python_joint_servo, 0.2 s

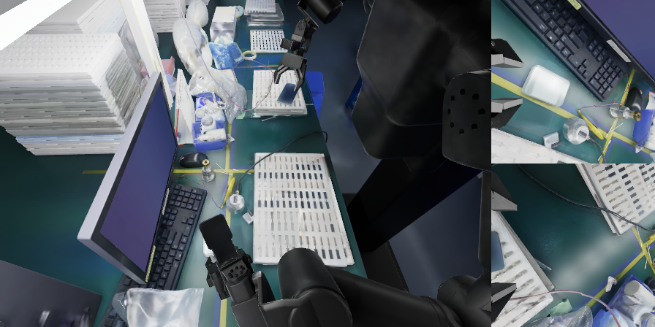R joints -66 -127 112 -138 -32 13 27, 154 -384 149, 27 37 -89, 81 -59 0, 81. L joints 7 40 1 -118 -9 42 -69, 390 267 118, 28 -54 -79, -89 -47 0, 37. Camera 334 431 681, -1 -62 -78, -100 3 -1
right.servo_j([-1.159, -2.208, 1.959, -2.402, -0.562, 0.223, 0.475])
right.gripper.move(0.081)
left.servo_j([0.120, 0.699, 0.016, -2.055, -0.165, 0.725, -1.197])
left.gripper.move(0.037)

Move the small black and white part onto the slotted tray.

right.servo_j([-1.204, -2.249, 1.896, -2.593, -0.729, 0.395, 0.371])
left.gripper.move(0.036)
